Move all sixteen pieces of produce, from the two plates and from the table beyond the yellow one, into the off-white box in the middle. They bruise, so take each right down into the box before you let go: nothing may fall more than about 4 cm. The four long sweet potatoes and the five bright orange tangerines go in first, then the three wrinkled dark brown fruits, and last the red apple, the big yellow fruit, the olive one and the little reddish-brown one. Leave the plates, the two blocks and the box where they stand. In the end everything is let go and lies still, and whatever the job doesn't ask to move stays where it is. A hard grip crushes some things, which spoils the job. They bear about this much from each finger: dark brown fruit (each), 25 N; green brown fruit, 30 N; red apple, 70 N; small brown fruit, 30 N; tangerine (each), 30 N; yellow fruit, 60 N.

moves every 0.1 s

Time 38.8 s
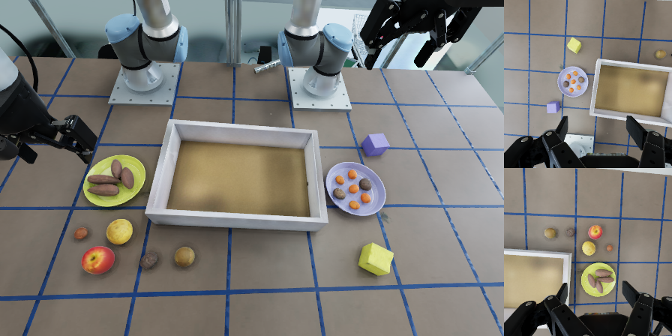C560 R422599301493600498401493492087 L566568334504600497401504490088

R498504505500499500460 L502508500500499500460
R496508509500498500460 L504516501500497500460
R489521523500496499460 L510539502500494500460
R482531535500494499490 L516559503500490501490
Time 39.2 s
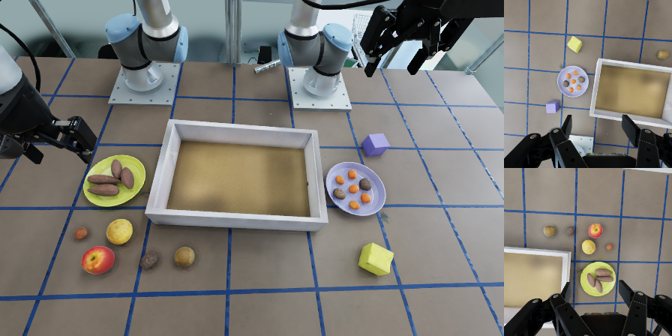C560 R421602304493600498401493491071 L567572334504600497401504488070

R475544551501492498466 L522582505500486501461
R470555563501490498481 L526599506500483501477
R466562571501488497495 L528610507500479501491
R464567576501487497500 L530617507500477502490
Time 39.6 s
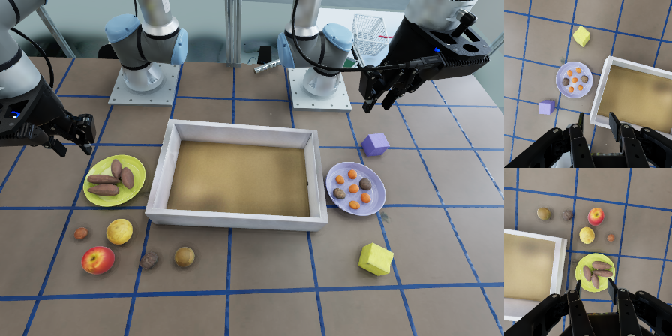C560 R413614317495600499402495483045 L573594335504600498403503475041

R464570577501486497500 L530620508500475502500
R464573577501485497500 L531621508501475502500
R469576568501486497500 L531622508501475502500
R473578559501486497500 L530622508501475502500
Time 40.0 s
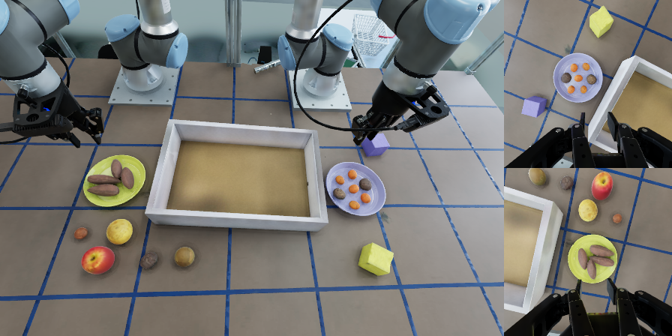C560 R405631335498600500404498471045 L580623337503600499410502456038

R481573543501488498500 L527620508501476502500
R487567530500490498500 L524617507501477502500
R493553518500493499500 L518605506500481501500
R496541511500495499500 L513593505500483501500
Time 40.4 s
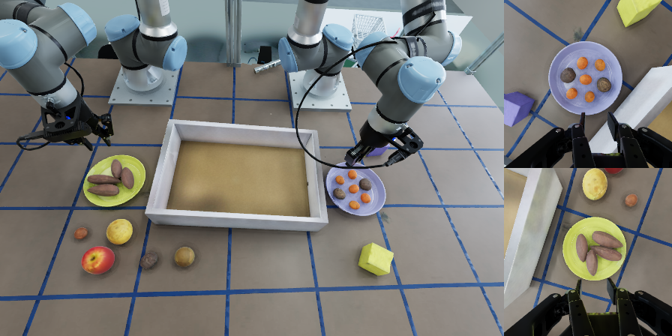C560 R401647343499600500407499463045 L586651338501600500420501440038

R498527506500497499500 L508571504500488501500
R499516503 L504553503500492500500
R500509501 L502534502500495500500
R500505500 L501520501
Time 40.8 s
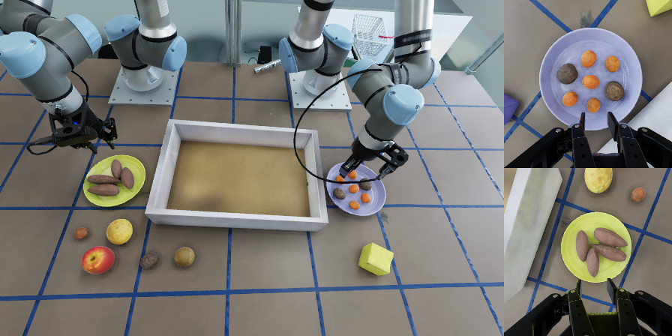C560 R400652344500600500408500461045 L587665339501600500425501434038

R500502500 L501511501
L501505501
L500503500
L500501500
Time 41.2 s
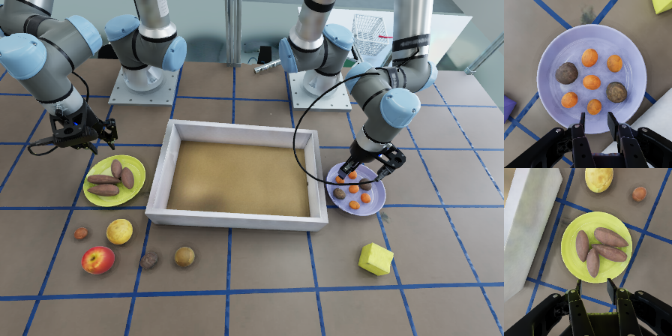C560 R400653344500600500408500461045 L588667339501600500426501433038

hold
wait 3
R500506499 L501508499
R500513498500499500500 L501517499
R499527496500497501500 L501527499
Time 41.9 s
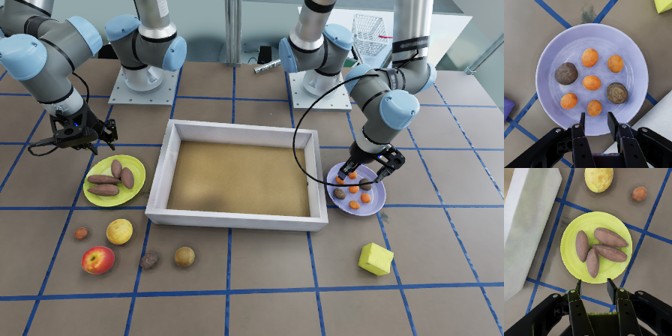C560 R400654344500600500408500461045 L588669339501600500426501433038

R499540495500496501500 L501535499
R500547495500496501500 L501532500
R500550496500496500500 L501527500
R500547498 L500519500
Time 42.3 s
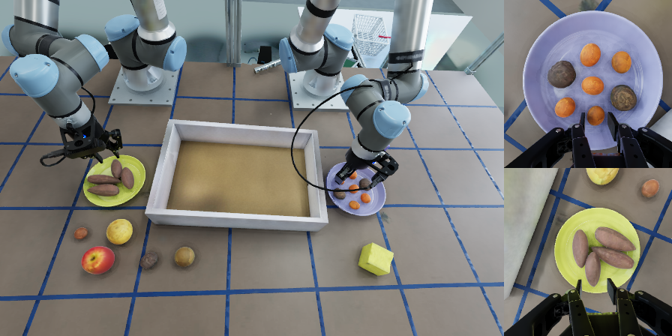C560 R400664343500600500409500458045 L588676339501600500426501433038

R500543499 L500512500
R500537500 L500507500500500500487
R500531500 L500503500500500500487
R500523500 L500501500500500500487
